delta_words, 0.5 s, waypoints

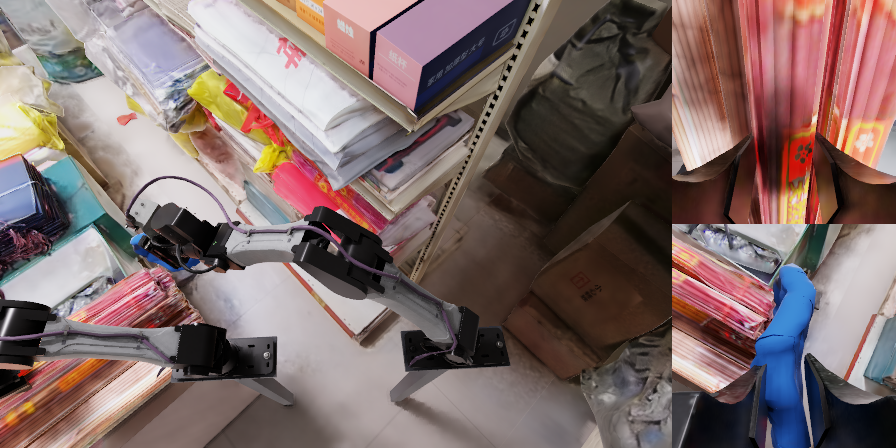R -394 796 369, -84 46 29, 33 0 94, 27. L -751 979 116, -27 93 -23, -66 0 75, 44. Camera 795, -2 88 47, 100 2 0

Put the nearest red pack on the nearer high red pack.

R right 0 close 27 L right 4 down 22 away 4 tipright 1 close 44
